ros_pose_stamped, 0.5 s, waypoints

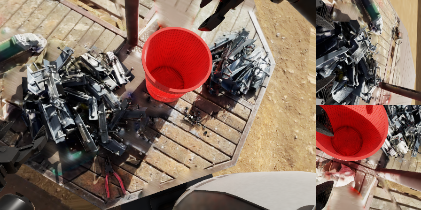R 560 -168 323, 10 36 -93, 91 -40 -6, 91. L 380 443 197, 75 -31 -58, -39 -92 0, 92. Camera 193 156 859, 20 -19 -96, -28 -95 13
right_pose: {position: {x: 0.5599, y: -0.1682, z: 0.3227}, orientation: {x: -0.826, y: -0.531, z: -0.140, w: 0.126}}
right_gripper: {position: 0.0906}
left_pose: {position: {x: 0.3797, y: 0.4434, z: 0.1966}, orientation: {x: 0.871, y: -0.176, z: 0.449, w: 0.088}}
left_gripper: {position: 0.0924}

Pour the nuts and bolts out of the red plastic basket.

finished: true
